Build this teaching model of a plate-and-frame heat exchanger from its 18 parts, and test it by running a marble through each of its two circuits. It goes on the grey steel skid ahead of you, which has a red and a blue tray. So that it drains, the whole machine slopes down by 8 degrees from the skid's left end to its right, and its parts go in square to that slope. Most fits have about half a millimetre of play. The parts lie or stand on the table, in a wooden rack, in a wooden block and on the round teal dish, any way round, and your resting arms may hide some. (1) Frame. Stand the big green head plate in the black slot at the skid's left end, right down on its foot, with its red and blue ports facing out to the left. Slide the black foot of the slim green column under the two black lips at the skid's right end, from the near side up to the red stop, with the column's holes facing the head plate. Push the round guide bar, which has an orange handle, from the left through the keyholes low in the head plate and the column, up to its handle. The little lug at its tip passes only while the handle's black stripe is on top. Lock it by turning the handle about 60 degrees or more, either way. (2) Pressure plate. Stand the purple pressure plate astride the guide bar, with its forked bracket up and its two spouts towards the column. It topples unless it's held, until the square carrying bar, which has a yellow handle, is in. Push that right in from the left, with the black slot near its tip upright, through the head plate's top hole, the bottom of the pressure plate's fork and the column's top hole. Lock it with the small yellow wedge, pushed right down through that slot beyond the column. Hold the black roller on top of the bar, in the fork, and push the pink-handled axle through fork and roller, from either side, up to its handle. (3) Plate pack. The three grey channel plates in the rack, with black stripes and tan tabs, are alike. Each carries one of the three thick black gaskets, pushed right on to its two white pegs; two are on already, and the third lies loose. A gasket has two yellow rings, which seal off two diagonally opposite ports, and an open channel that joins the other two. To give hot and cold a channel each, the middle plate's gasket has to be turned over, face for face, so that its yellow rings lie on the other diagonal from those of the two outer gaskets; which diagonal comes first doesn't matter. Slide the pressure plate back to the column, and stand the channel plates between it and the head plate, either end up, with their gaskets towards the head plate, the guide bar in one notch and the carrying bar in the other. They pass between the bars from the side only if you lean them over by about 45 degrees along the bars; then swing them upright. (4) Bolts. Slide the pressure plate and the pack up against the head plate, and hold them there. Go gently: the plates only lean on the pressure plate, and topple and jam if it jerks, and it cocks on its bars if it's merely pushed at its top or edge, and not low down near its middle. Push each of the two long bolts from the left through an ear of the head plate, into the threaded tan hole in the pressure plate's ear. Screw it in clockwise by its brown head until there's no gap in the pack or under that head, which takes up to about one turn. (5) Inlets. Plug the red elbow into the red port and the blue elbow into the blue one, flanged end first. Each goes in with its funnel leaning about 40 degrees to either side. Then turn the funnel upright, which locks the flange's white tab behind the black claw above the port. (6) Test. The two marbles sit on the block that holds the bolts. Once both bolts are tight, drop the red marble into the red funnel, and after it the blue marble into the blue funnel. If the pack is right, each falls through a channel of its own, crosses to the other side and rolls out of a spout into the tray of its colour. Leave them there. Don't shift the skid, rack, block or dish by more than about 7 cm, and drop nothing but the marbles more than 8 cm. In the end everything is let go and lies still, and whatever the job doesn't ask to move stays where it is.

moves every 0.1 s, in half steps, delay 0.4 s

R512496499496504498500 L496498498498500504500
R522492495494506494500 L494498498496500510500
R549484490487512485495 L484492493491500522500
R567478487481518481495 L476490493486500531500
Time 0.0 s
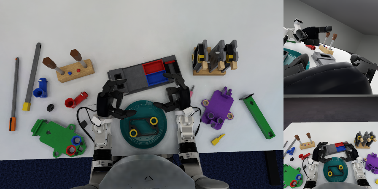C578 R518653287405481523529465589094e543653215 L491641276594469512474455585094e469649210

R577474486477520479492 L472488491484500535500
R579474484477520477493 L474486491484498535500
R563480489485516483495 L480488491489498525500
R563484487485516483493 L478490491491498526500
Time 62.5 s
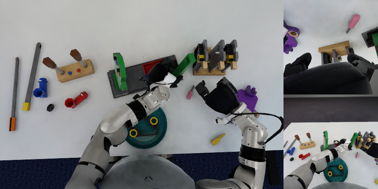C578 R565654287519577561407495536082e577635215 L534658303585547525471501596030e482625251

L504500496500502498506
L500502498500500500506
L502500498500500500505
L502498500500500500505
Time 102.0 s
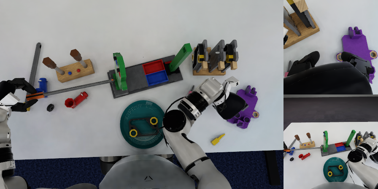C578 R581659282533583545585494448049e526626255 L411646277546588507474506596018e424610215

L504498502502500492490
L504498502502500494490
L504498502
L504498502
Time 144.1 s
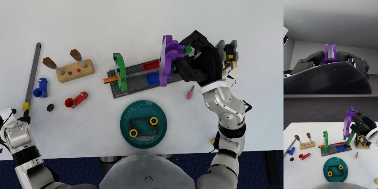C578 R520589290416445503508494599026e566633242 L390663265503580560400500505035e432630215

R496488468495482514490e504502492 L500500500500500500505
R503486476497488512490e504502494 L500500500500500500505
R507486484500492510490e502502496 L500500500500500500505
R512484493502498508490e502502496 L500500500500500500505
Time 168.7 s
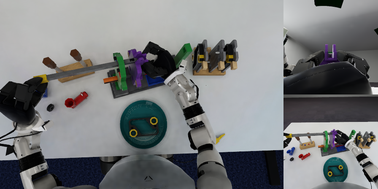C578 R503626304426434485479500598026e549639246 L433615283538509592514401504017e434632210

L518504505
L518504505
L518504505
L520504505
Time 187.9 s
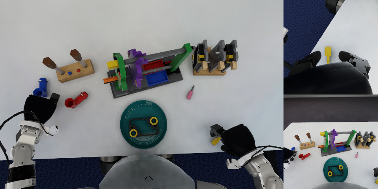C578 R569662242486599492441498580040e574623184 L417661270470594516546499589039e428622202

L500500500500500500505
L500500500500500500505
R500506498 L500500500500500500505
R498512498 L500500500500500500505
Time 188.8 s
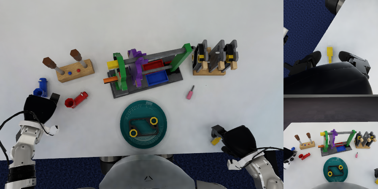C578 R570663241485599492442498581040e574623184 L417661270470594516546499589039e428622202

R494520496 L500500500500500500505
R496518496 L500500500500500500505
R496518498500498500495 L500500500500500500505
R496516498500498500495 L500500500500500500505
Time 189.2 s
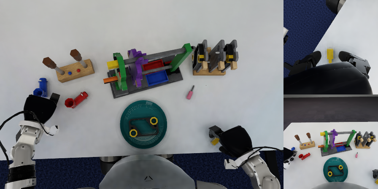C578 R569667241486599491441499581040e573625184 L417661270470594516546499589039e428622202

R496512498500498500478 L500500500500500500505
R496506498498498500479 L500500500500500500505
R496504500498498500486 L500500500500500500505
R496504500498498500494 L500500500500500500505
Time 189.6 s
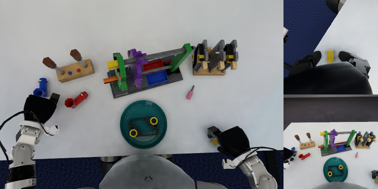C578 R569670240486599491441499581039e572626184 L417661270470594516546499589039e428622202

L500500500500500500505
L500500500500500500505
L500500500500500500505
R500500500500500498488 L500500500500500500505
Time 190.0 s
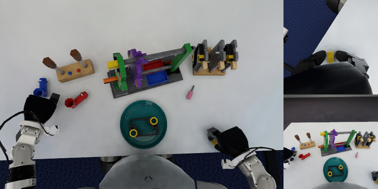C578 R569670240486599491441499581020e572627184 L417661270470594516546499589039e428622202

R500500500500500498488 L500500500500500500505
R500500500500498500494 L500500500500500500505
R500500500500500500495 L500500500500500500505
R500500500500500500495 L500500500500500500505
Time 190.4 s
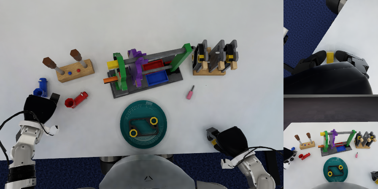C578 R568671240486598490441499580017e572627185 L417661270470594516546499589040e428622202

R500500500502500500489 L500500500500500500505
L500500500500500500505
L500500500500500500505
L500500500500500500505
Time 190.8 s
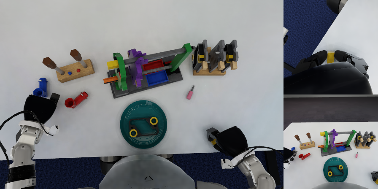C578 R569671240486599490440500580015e572627185 L417661270470594516546499589040e428622202

L500500500500500500505
L500500500500500500505
L500500500500500500505
L500500500500500500505
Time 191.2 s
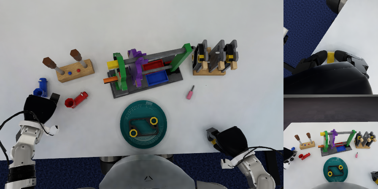C578 R568671240486599491440499580015e572627185 L417661270470594516546499589040e428622202

L500500500500500500505
R500492500 L500500500500500500505
R500486500 L500500500500500500505
R500468502 L500500500500500500505
R498454504 L500500500500500500505
R498446506 L500500500500500500505
R498444508 L500500500500500500505
R498454508 L500500500500500500505
R498466506 L500500500500500500505
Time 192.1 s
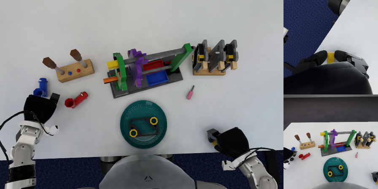C578 R569668239487599490440500580015e572625184 L417661270470594516546499589040e428622202

R498480506 L500500500500500500505
R500490504 L500500500500500500505
R500496504 L500500500500500500505
R500496502 L500500500500500500505
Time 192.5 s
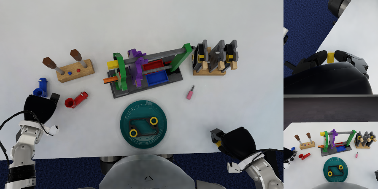C578 R568660239487599490439500580015e574620182 L417661270470594516546499589040e428622202

L500500500500500500505
L500500500500500500505
L500500500500500500505
L500500500500500500505
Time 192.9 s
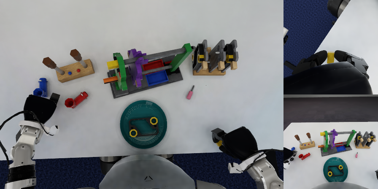C578 R568658240487599491440499580015e574620182 L417661270470594516546499589040e428622202

L500500500500500500505
R498496506500502506490 L500500500500500500505
R498490510502506510490 L500500500500500500505
R495480522505512520490 L500500500500500500505
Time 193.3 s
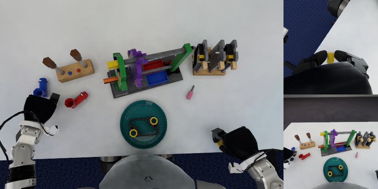C578 R568658240486599491440499580015e574619182 L417661270470594516546499589040e428622202

R495472530507516528490 L500500500500500500505
R492464540508520534490 L500500500500500500505
R492462542508522536490 L500500500500500500505
R490460544506524538490 L500500500500500500505
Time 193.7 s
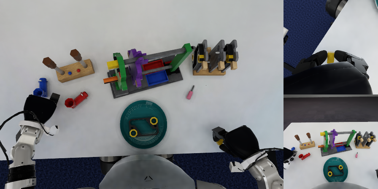C578 R568657241482598492441496581015e575619183 L417661270470594516546499589040e428622202

R490460546504524538490 L500500500500500500505
R488460547504524538490 L500500500500500500505
R486460547504524538490 L500500500500500500505
R484462547504526536490 L500500500500500500505
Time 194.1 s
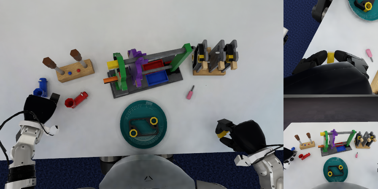C578 R567650248463593500453482587015e576619185 L417661270470594516546499589040e428622202

R484462547504526536490 L500500500500500500505
R484464549504526536490 L500500500500500500505
R484464549502528534490 L500500500500500500505
R482466549500528534490 L500500500500500500505
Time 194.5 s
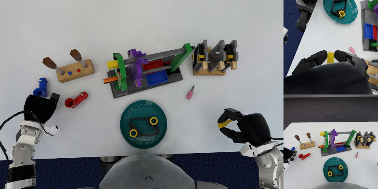C578 R565643256444582509473471592015e578620188 L417661270470594516546499589040e428622202

R481466551500528532490 L500500500500500500505
R481468551502530532490 L500500500500500500505
R481470551500530532490 L500500500500500500505
R480474549501532530490 L500500500500500500505
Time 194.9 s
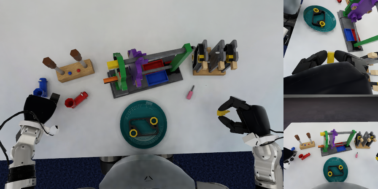C578 R562635266428566523498465594015e579623193 L417661270470594516546499589040e428622202

R480476549501532530490 L500500500500500500505
R480478549501532530490 L500500500500500500505
R482480549501532530490 L500500500500500500505
R482484547499532528490 L500500500500500500505
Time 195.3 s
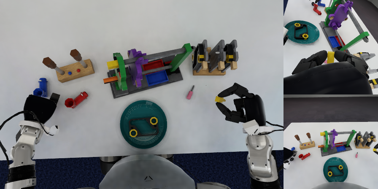C578 R558628276422549538522465591015e580625200 L417661270470594516546499589040e428622202

R482486547499532528490 L500500500500500500505
R480486547499532526490 L500500500500500500505
R480488547501532526490 L500500500500500500505
R482490547501534526490 L500500500500500500505
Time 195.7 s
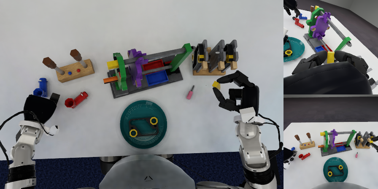C578 R555623284422534553543469585015e580630210 L417661270470594516546499589040e428622202

R482490547501534526490 L500500500500500500505
R480488547503532524490e443518565 L500500500500500500505
R480488547505532522490e441512555 L500500500500500500505
R478486547507532524490 L500500500500500500505
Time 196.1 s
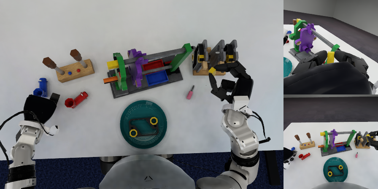C578 R552619292429519568564477573015e573636224 L417661270470594516546499589040e428622202

R476482549511532525490 L500500500500500500505
R482482545511532523490 L500500500500500500505
R482482539511528519490 L500500500500500500505
R482482531511522513490 L500500500500500500505
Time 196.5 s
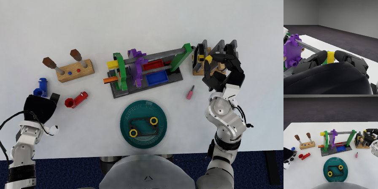C578 R548618300441506581580489559015e562641235 L417661270470594516546499589040e428622202

R485480525511518511490e447498521 L500500500500500500505
R485480521512514509490e447496517 L500500500500500500505
R485480519510512506490 L500500500500500500505
R489478517510512504490 L500500500500500500505
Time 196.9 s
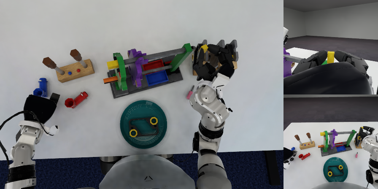C578 R546617308458493591591502542015e550642242 L417661270470594516546499589040e428622202

R485478513510508502490 L500500500500500500505
R483478513510508502490 L500500500500500500505
R479476515510508502490e459490512 L500500500500500500505
R477476511510504500490e463490510 L500500500500500500505
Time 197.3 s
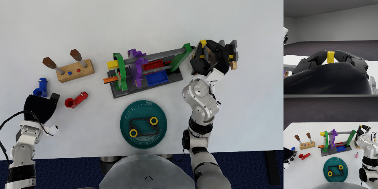C578 R545616311466489593593508535015e544642244 L417661270470594516546499589040e428622202

R484478505508502496490 L500500500500500500505
R488478501506500494490 L500500500500500500505
R484478501506498494490 L500500500500500500505
R482478501506496496490 L500500500500500500505
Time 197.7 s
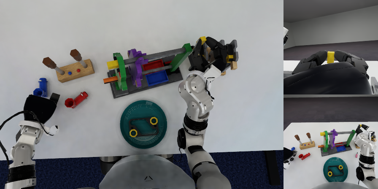C578 R544616313473485595595512529015e540641245 L417661270470594516546499589040e428622202

R482476501506496494490 L500500500500500500505
R486482501506496496490 L500500500500500500505
R490488500 L500500500500500500505
R494494500 L500500500500500500505
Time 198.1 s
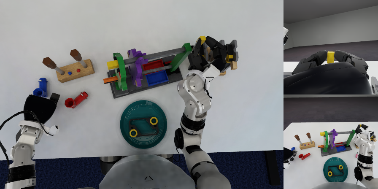C578 R545616313474485595595512528015e538641245 L417661270470594516546499589040e428622202

R498494500 L500500500500500500505
R498496500 L500500500500500500505
L500500500500500500505
L500500500500500500505
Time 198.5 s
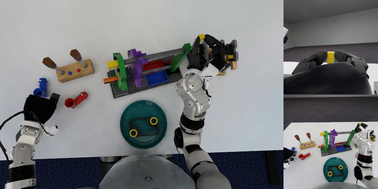C578 R543614314473483595595509529015e538641245 L417661270470594516546499589040e428622202

L500500500500500500505
R500502500 L500500500500500500505
R500504498 L500500500500500500505
R500508498500502500490 L500500500500500500505
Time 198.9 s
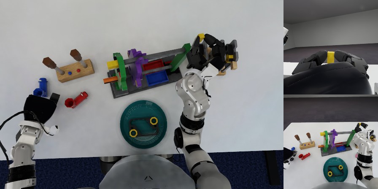C578 R543613314472483595595509529015e538641245 L417661270470594516546499589040e428622202

R500510498 L500500500500500500505
R502510498 L500500500500500500505
R502510500500502500490e486506491 L500500500500500500505
R500514500e484506491 L500500500500500500505
R502520500 L500500500500500500505
R502526500 L500500500500500500505
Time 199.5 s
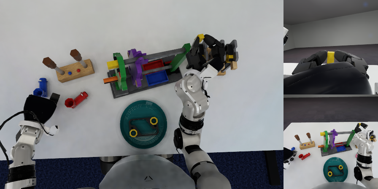C578 R543614313473481594595509529015e538641245 L417661270470594516546499589040e428622202

R500530500 L500500500500500500505
R500500500500500500490 L500500500500500500505
R500500500500500500490 L500500500500500500505
L500500500500500500505
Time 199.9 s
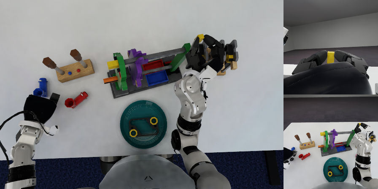C578 R543614313474478594595509529015e536642244 L417661270470594516546499589040e428622202

R502504500 L500500500500500500505
R502504500 L500500500500500500505
R502506500 L500500500500500500505
R502506500 L500500500500500500505
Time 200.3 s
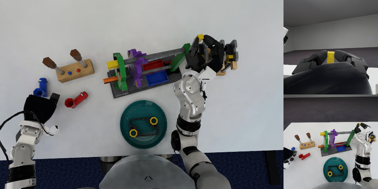C578 R542614313474477594595508529015e536642244 L417661270470594516546499589040e428622202

L500500500500500500505
L500500500500500500505
R502502500 L500500500500500500505
R502502500496500500490 L500500500500500500505
R502500500494500498490 L500500500500500500505
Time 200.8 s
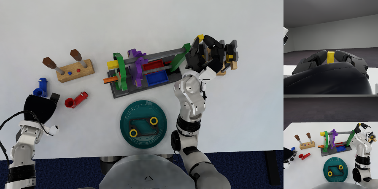C578 R542614313474477594595508529015e536642244 L417661270470594516546499589040e428622202

R502500502490500498490 L500500500500500500505
R504498502490500498490 L500500500500500500505
R504498500492500498490 L500500500500500500505
R502496500 L500500500500500500505
R502496500 L500500500500500500505
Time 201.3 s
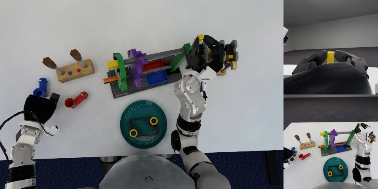C578 R542614313473479594595508529015e536642244 L417661270470594516546499589040e428622202

L500500500500500500505
R502494500e490498502 L500500500500500500505
R500494500e490498502 L500500500500500500505
R502494498
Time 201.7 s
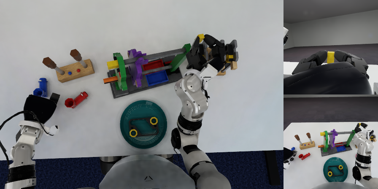C578 R543614313473483595596508528015e536641245 L417661270470594516546499589040e428622202

R500494500
R500496500
hold
hold
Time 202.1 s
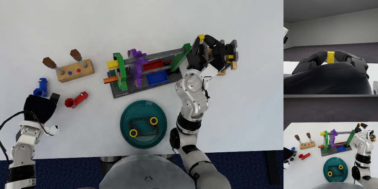C578 R543614313474484595596509528015e535641245 L417661270470594516546499589040e428622202

R498500500
R498504500
R498508500
R498508500e504504496 Le500500500
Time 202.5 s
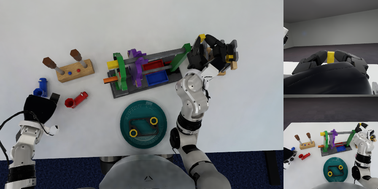C578 R543614313474483595596508528015e535641245 L417661270470594516546499589040e428622202

R496514500
R496518500
R496522500
R496522500
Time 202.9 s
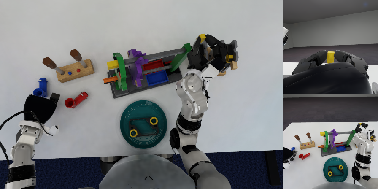C578 R543613313474482595596508528015e535641245 L417661270470594516546499589040e428622202

R494522502
R494518502e504506494 Le500500500
R494524502494498500490
R496530502492498500490
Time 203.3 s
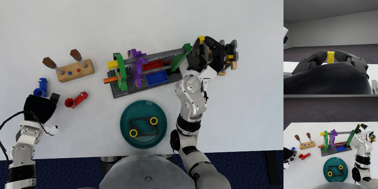C578 R543616313475482595596508527015e535642244 L417661270470594516546499589040e428622202

R500500500500500500490
hold
hold
hold
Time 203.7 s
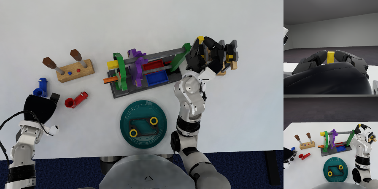C578 R543616313475479595596507527015e536642243 L417661270470594516546499589040e428622202

hold
hold
R500500502498498502490
R500500502496498502490
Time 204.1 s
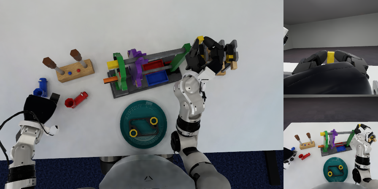C578 R543616313475480595596507527015e536642243 L417661270470594516546499589040e428622202

R500498504494498502490
hold
R500502502
R500508500
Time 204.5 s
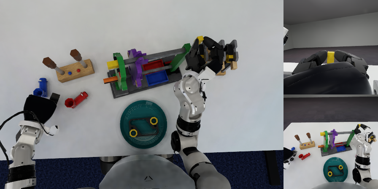C578 R543616313474481595596508528015e536642243 L417661270470594516546499589040e428622202

R498506500e498502498 Le500500500
R498508500
R496512502
R494518502
